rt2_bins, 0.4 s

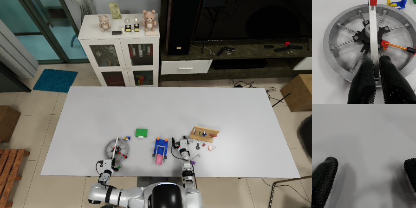R 385 -136 21, 94 15 -30, 14 -99 -5, 78. L 234 327 56, 85 -8 -51, -10 -99 -1, 8. Camera 28 42 1169, 49 -1 -87, -1 -100 0

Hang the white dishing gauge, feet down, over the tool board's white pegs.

0 128 128 128 128 128 128 0 128 129 128 128 128 127 255
